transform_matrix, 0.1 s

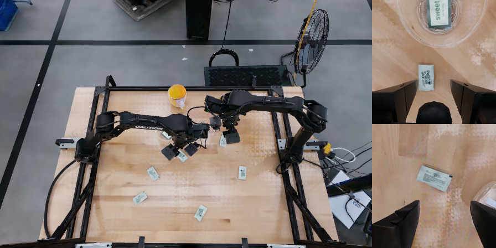R 95 -166 114, 1 -1 -100, 99 15 0, 48. L 29 34 59, 0 0 -100, 69 -72 0, 49. Camera -295 4 1025, 41 1 -91, 1 -100 -1
right matrix: -0.145 0.989 0.006 0.095 0.989 0.145 -0.007 -0.166 -0.008 0.005 -1.000 0.114; gripper: 0.048
left matrix: 0.719 0.695 -0.001 0.029 0.695 -0.719 -0.001 0.034 -0.001 0.000 -1.000 0.059; gripper: 0.049

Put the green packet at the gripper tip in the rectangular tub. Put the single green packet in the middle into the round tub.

right matrix: -0.180 0.984 0.006 0.081 0.984 0.180 -0.006 -0.161 -0.007 0.005 -1.000 0.112; gripper: 0.049
left matrix: 0.719 0.695 -0.002 0.029 0.695 -0.719 -0.003 0.032 -0.003 0.001 -1.000 0.059
